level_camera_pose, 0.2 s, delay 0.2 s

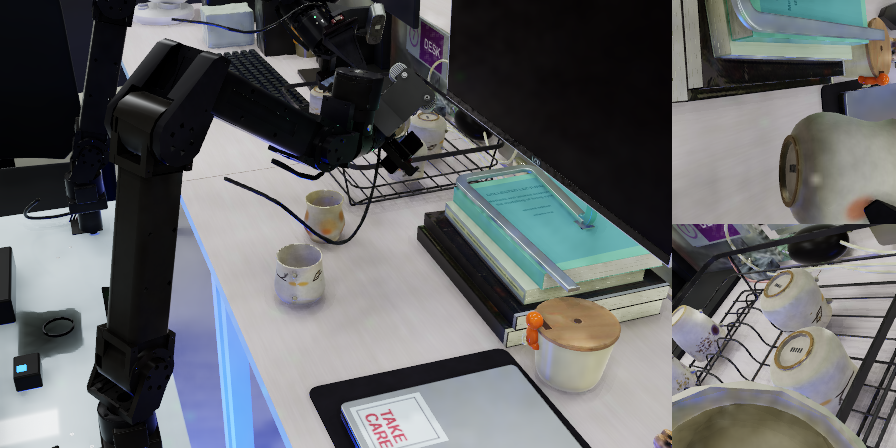R 77 475 1131, 36 24 90, 68 59 -43, 64. L 35 455 1248, 57 52 -64, 7 -81 -59, 87. Camera 674, 0 50 87, 100 0 0
R519619533536524590568559457064 L509614562557552436507419441087

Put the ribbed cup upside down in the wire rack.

R518615536536494593565573479046 L507611560553537424521407470088
